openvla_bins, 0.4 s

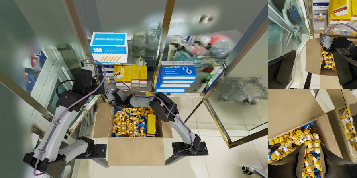R -125 125 1099, -54 14 83, 39 -83 39, 33. L -219 -15 789, -2 -39 92, 100 1 3, 87. Camera 958, 0 -55 -83

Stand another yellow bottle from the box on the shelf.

131 139 148 113 138 113 96 128 128 128 128 128 128 255
